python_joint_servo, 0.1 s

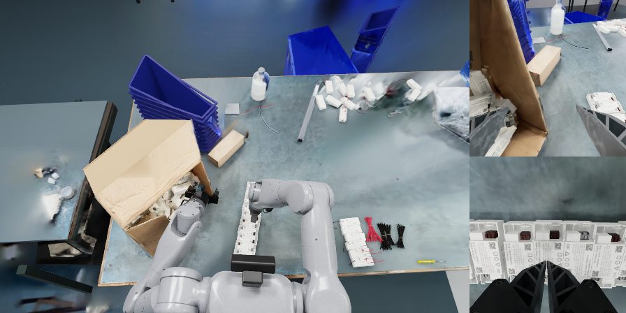R joints 15 -93 -65 -81 -80 -22 -18, 411 -19 53, 2 10 -99, -99 14 0, 0. L joints 96 -56 -82 -127 -51 52 28, 459 191 210, 82 -13 -56, -16 -99 -1, 78. Camera -85 33 1358, 53 3 -85, 5 -100 -1
right.servo_j([0.263, -1.625, -1.138, -1.421, -1.394, -0.392, -0.322])
right.gripper.move(0.000)
left.servo_j([1.681, -0.971, -1.423, -2.216, -0.883, 0.902, 0.482])
left.gripper.move(0.078)

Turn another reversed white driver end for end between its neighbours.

right.servo_j([0.323, -1.600, -1.160, -1.599, -1.369, -0.425, -0.215])
